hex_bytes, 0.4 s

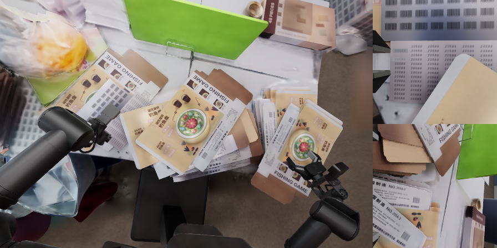R 631 721 -28, -21 58 79, 97 4 24, 107. L -230 835 49, -1 100 2, 81 1 -59, 24. Camera 939, 16 98 13, 99 -17 0

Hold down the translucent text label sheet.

80080080080080080000073F72EAA27F27E37FCE2B
